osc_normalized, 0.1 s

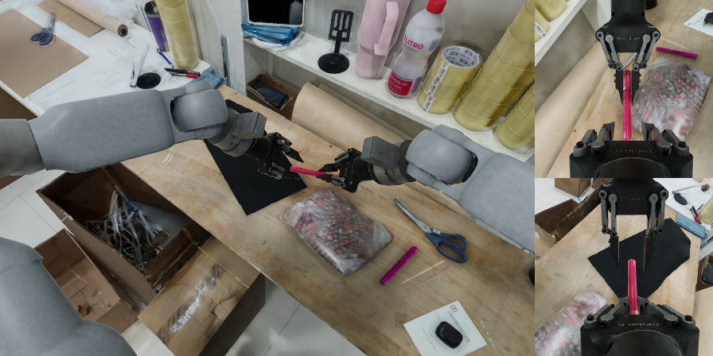R 532 33 166, 25 62 -74, 94 3 34, 13. L 525 83 177, 29 -61 -73, -94 -4 -34, 41. Camera 69 28 820, 53 15 -83, 28 -96 0

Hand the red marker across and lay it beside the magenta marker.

[-0.025, -0.080, -0.012, -0.001, 0.016, 0.042, 1.00, -0.023, 0.109, 0.036, -0.026, 0.042, 0.072, -0.56]
